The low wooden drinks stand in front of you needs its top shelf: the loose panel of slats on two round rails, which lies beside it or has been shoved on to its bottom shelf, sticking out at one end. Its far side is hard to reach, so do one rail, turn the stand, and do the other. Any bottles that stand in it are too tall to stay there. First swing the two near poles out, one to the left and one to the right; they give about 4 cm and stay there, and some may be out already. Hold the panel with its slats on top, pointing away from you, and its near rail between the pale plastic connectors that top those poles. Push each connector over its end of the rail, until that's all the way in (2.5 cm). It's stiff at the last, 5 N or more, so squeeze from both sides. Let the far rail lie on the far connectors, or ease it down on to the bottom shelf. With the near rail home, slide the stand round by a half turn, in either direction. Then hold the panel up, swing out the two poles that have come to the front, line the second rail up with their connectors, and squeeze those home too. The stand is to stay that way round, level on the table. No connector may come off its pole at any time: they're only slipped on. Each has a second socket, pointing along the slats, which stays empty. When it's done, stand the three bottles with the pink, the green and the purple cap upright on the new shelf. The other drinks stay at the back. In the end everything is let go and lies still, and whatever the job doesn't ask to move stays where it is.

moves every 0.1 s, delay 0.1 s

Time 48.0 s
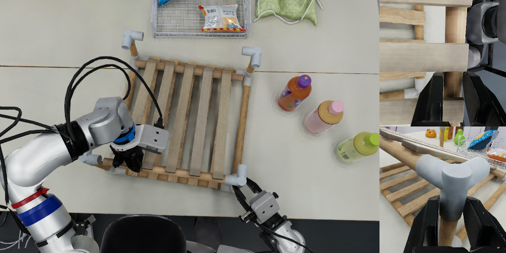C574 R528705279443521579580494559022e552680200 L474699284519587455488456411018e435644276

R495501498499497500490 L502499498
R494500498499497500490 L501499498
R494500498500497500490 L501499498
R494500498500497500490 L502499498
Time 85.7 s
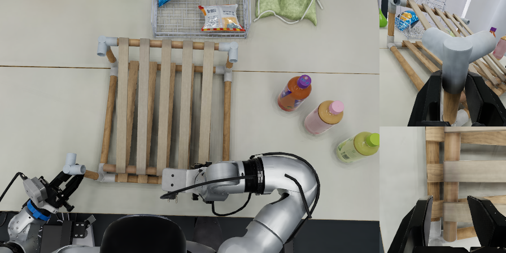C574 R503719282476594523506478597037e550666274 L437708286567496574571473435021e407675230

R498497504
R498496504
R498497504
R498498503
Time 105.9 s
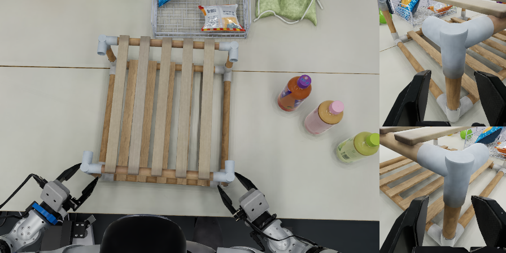C574 R523707278442526577580498561045e569660231 L442707283560524576577507437046e407660235

R550498497502518499500 L463491476
R561504516503530498536 L467494484
R567508531504539497536 L473497490
R569508544506546499522 L485500495
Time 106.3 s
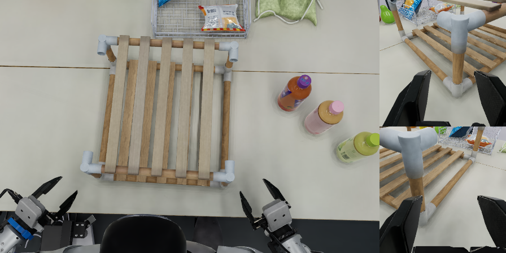C574 R543708278467525591594495535076e568660230 L431704275562522575576506435046e407659234

R569507549508548499500 L491500498
R568505552507549501500 L496501499
R568504551505549503500 L497501499
R561503542502543504500 L498501499
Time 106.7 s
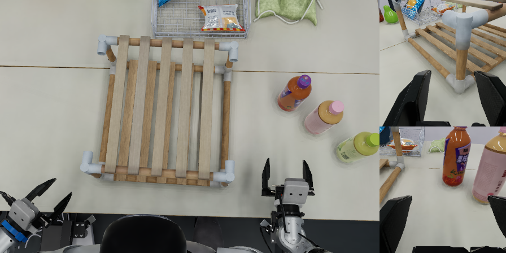C574 R564711296520517596598496480080e568669230 L430704275562522575576507436046e407659233

R554502533501537504500 L498501499
R537500520500524502500
R524498511501515502500
R514496504501507500500
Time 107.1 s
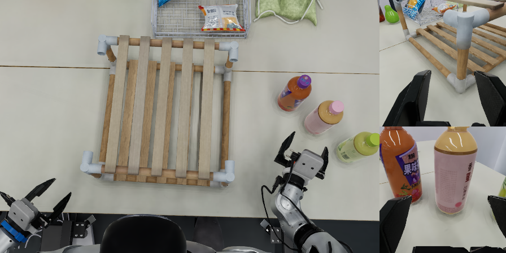C574 R575713303547519586588499453080e567676234 L429704275561522576577507436046e407660233

R508494504503504500500
R505492504503503500500
R504491504504503500500
R504491504503502500500
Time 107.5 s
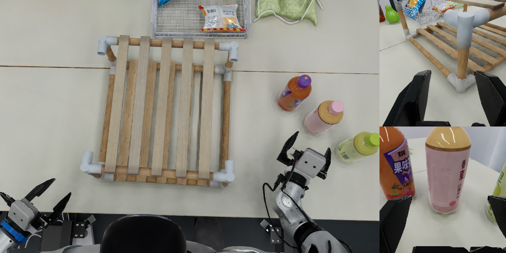C574 R577714303550521584586499450080e567676234 L429704275561522576577507436046e407660233

R504491504504502500500
R503493503503501500500
R502494502
R501497501
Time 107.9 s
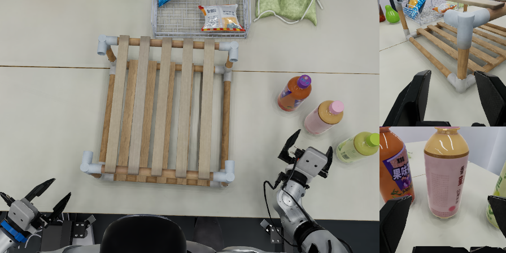C574 R578712304551519584586500449080e567676234 L429704275561522576577507436046e407660233

R501498500
hold
hold
hold
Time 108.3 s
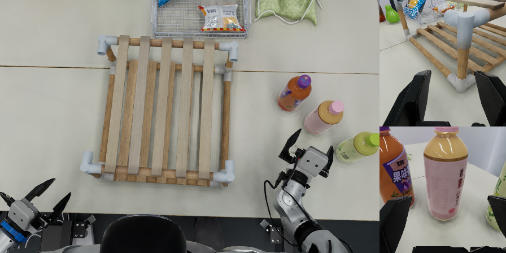C574 R578711304551518584586500448080e567676234 L429704275561522576577507436046e407660233

hold
R503502505
R506503510
R513506522
R517510529
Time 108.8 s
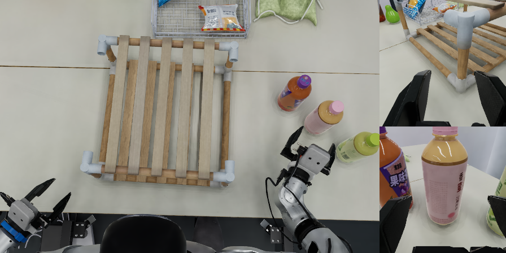C574 R580711307551517584585501448080e567677236 L429704275561522576577507436046e407660233

R521511532
R522512530
R518509522
R514508514
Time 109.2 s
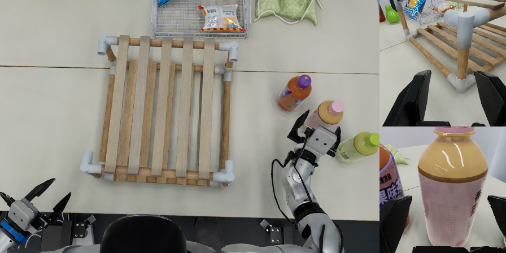C574 R586714318551517584586501448080e565682242 L429704275561522576577507436046e407660233

R508505506498501500466
R503503504499501500466
R500499502500500500478
R501496501500500500489
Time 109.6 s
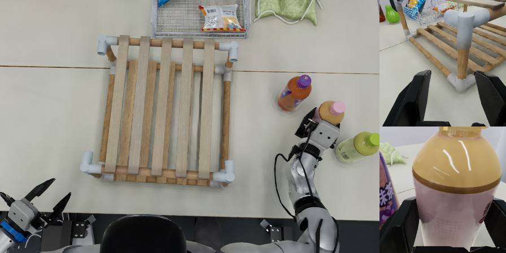C574 R588715321551518584586500448056e564682244 L429704275561522576577507436046e407660233

R497486500500500500491
R495476498500500500491
R485460496502498500492
R474448495504496501490
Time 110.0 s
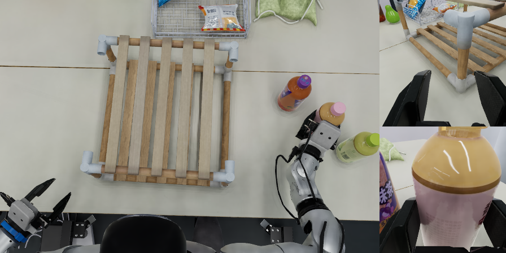C574 R587712319551521583585498448054e565679243 L429704275561522576577507436046e407660233

R460445495504492501490
R449446497503489502490
R442449501503485502490
R440449503503483502490
